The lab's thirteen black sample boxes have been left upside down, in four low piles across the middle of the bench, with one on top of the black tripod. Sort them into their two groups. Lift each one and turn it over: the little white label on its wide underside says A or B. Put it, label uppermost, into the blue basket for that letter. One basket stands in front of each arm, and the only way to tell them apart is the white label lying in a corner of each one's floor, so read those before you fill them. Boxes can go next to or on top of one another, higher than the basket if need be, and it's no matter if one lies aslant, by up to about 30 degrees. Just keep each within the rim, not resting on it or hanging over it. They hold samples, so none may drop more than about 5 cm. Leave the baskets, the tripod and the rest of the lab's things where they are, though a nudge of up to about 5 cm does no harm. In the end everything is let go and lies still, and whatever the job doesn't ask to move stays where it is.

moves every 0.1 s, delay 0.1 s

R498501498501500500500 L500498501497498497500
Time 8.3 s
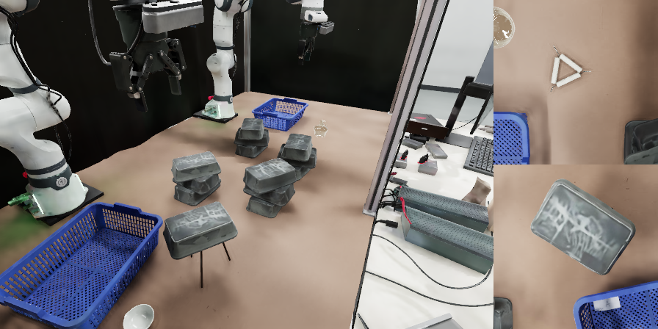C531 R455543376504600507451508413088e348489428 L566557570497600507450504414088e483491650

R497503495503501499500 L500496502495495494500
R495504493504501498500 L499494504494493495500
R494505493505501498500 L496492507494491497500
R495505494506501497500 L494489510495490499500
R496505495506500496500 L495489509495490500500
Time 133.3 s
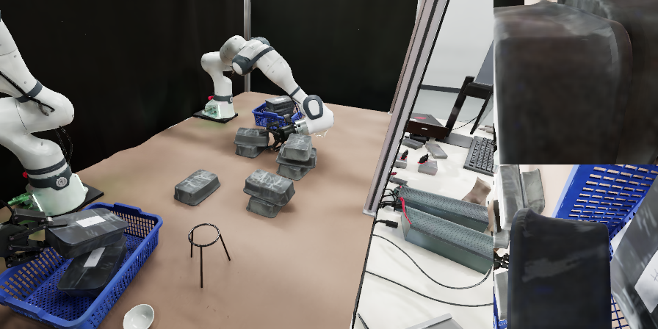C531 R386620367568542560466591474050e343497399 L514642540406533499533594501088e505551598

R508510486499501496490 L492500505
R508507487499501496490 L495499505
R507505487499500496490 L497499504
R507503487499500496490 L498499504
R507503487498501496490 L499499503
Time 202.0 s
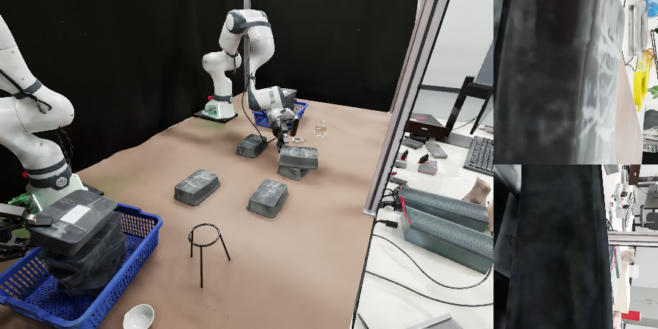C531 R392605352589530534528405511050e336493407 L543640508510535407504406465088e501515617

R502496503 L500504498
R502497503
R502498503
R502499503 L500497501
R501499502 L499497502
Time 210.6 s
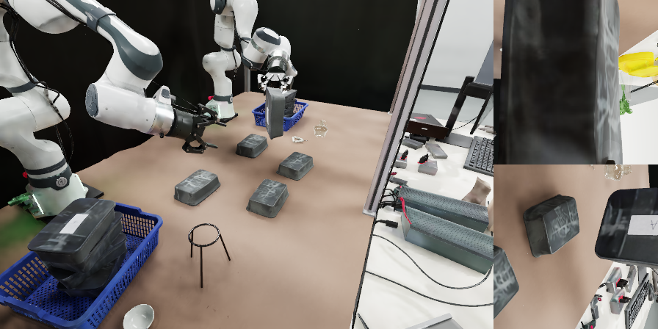C531 R480586434572547551538412527067e342488437 L523567487482537409598499480057e482495636

R502503498 L500504497
R499499499 L500504497
R497497499 L501503497
R496496499 L501501498
R496496500
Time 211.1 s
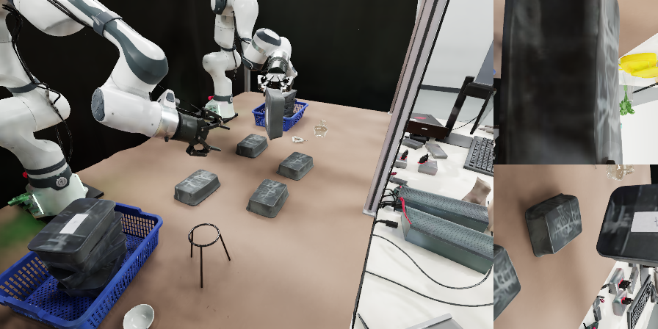C531 R482587434572547552538412527067e345488435 L523568486481537409598500480057e482495636

R496496500
R496496501
R496496501
R496497501
R496498501
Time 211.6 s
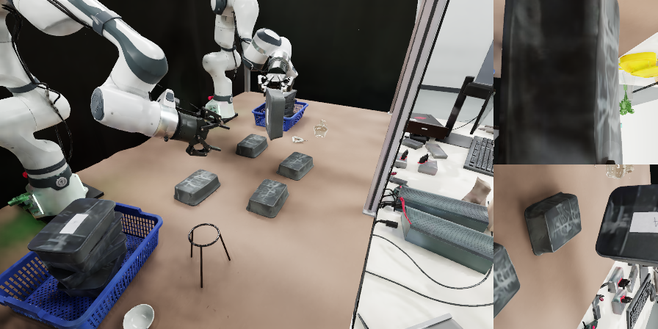C531 R482586433572547551538412527067e345488436 L523568486481536409598500480057e483495636

R496500502
R495501502
R496502501
R497501501
hold
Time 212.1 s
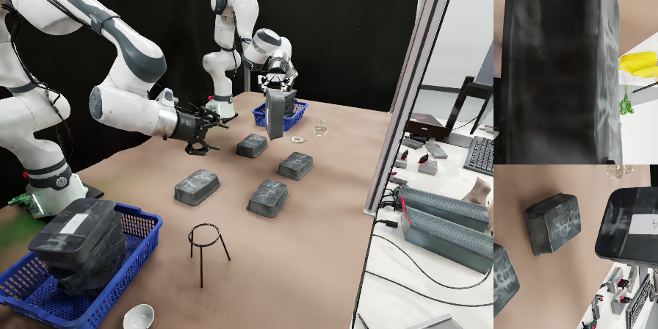C531 R481586434572547551538412527067e344488436 L523568486481536409598500480057e483495636

hold
hold
hold
R505499503502498498521 L503503500499500507490
R510499507503496497521 L506505499499499515490
R514499508504494495520 L509509498498499522490
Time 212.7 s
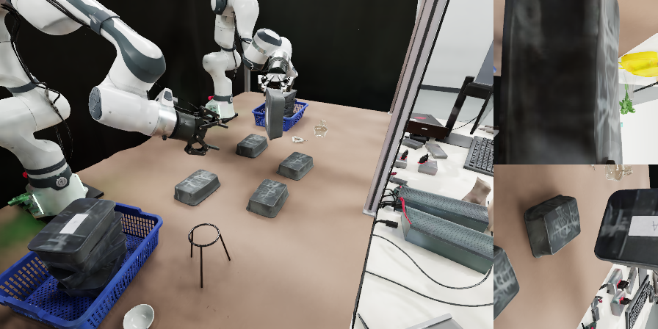C531 R481585436572545554537411526085e344488436 L523568486478534409598508480057e485496635

R519501508504493494507 L512512497499499525490
R523504506504493493500 L513512495499499527490
R527506505504493494500 L514511493499499527490
R529508504504493494500 L514509491499499527490
R530509503504493494500 L514508490500500527490
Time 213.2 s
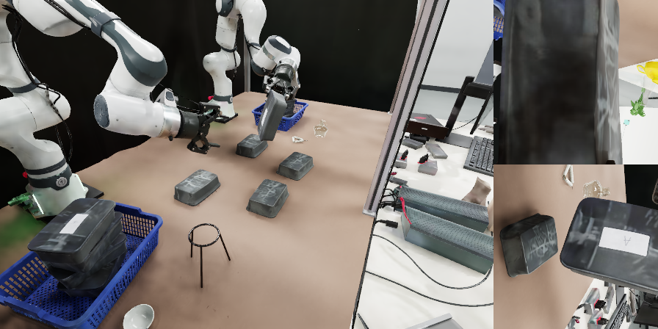C531 R484583440569537562529407524088e348489434 L526572486468525409590539479057e491499633

R531509503505493493500 L513508490500501527490
R530509503505493493500 L513508490501501527490
R530509503505493494500 L514509491502502527490
R530509503505493494500 L513510491503503526490
R529509504505493494500 L513510491503504526490
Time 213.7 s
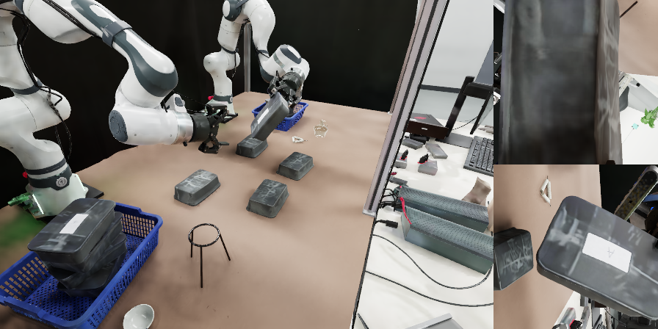C531 R489583444567529569521404520088e355491429 L529575485459516410573565479057e498504630

R529510504505493494500 L513510491503504526490
R528511504505493494500 L513510491504504526490
R528512503505493494500 L513510491505505525490
R528512503505493494500 L513510491505506525490
R528513503505493495500 L513509491505506525490
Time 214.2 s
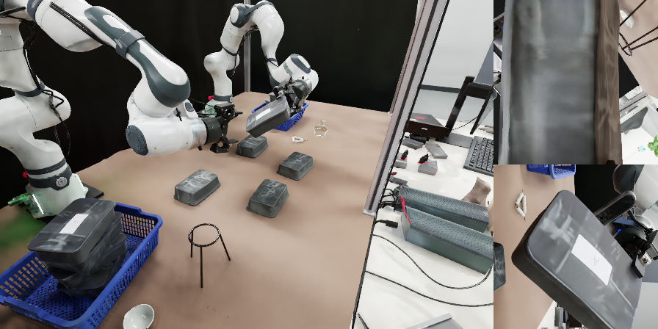C531 R496581448562518576512402513088e364495424 L533578484449505414543588480057e507513626

R527513504505493495500 L513510491506506525490
R526514505504493495500 L513510491506507525490
R526514505504492495500 L513510491507508524490
R525515506504492495500 L513510491507508524490
R531516515505491495500 L513509491507508523490
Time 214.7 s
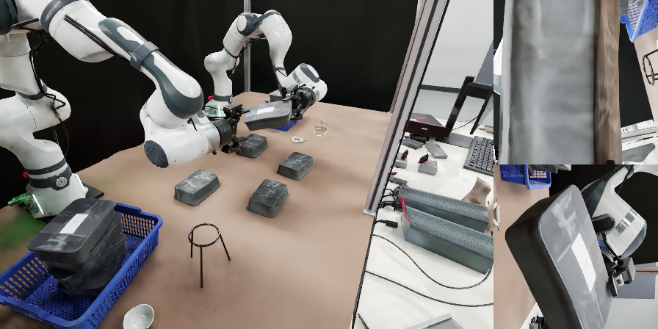C531 R502580451558508581506400506088e373500420 L536581483442496419512598487057e515523622

R536517524506489494500 L512509492507508521490
R534519525505490495500 L509508492505506517490
R534521530503492496500 L507505493503504510490
R533522533501494498500 L504503494501502505490
R526520525500495498500 L501501495
